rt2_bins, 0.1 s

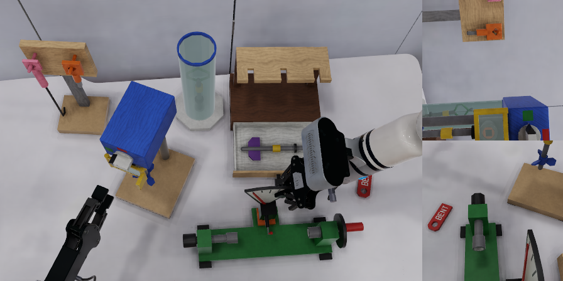R 354 -112 145, 2 53 -85, 100 -3 0, 5. L 333 178 256, 89 -46 0, 0 1 100, 30. Camera 133 33 914, 39 -4 -92, -9 -100 0

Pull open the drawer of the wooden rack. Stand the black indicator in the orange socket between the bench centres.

0 128 129 128 128 128 128 255 128 128 128 128 128 128 112
